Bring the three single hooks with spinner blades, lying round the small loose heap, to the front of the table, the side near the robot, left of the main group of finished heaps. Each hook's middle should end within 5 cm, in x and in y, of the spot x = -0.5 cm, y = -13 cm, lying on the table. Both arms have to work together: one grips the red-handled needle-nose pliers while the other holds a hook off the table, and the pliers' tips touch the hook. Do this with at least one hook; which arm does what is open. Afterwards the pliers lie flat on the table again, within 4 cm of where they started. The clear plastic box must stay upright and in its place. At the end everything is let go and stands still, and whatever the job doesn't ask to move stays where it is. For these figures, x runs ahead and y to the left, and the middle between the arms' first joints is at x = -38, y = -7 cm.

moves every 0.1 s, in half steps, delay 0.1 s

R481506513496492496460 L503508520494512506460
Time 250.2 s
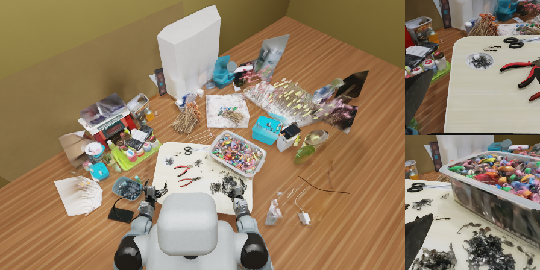C555 R543812388484527595599499517102e576786229 L436812388511527596599499489102e415788226

R464510526494486494460 L508516538489524513460
R448510539494482492460 L501510548489526515460
R442514542491478491460 L501510544489524513460
R446510539492480493461 L500508536493520510464
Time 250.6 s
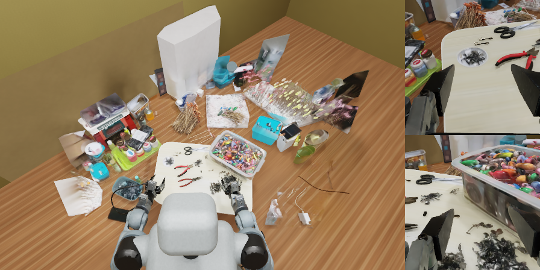C555 R536815393476533591596496527055e580790238 L438815394523536590596505473055e404791236

R448510541492482493474 L500510536493520510477
R442512542492478493488 L502516538489522513491
R448510539494480492500 L502512538491520511500e433488574
R448512541493480490500 L504512536491520511500e435480576
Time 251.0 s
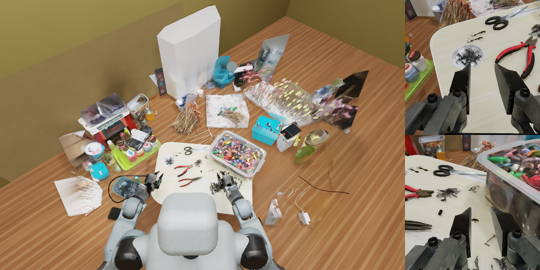C555 R525817401465540585591493541022e585796254 L439817401534544583590509458026e393791250

R442516542491478491500e533510604 L506518536489522513500
R448512541491482491500e532504600 L504514536491520511500
R448512541491480491500 L502514536491520511500
R442514542492478493500 L504516536489522511500e449466585
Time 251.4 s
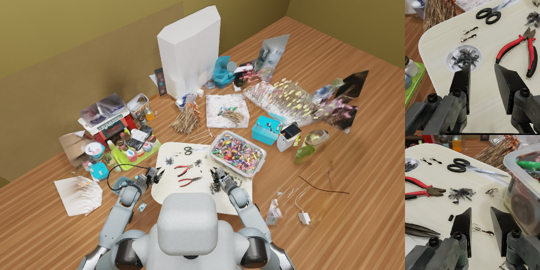C555 R514821409456548576584490554022e590798273 L441820408542552574582512444026e382787266

R452512541492482493500 L502512536491520511500e453462581
R450514541491482491500e535470614 L500516536491520513500
R445514544491478491500e555442637 L504518538489522513500
R454516541493480486500 L500514536491520511500
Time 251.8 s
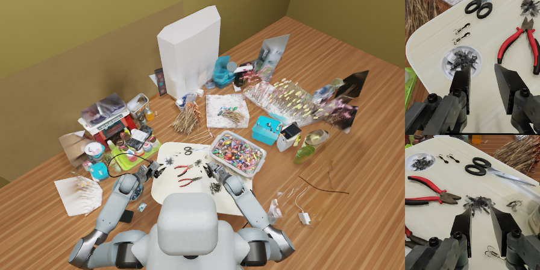C555 R502824417447556564573491568022e593794296 L443823415549562561570514429026e374781284

R453516543493480488500 L498514538491520511500
R446518541491478489500 L500518538489522513500e491468587
R454516541491482491500e493448605 L498512538491518511500e495468580
R452516541491480491500 L496512538491518511500
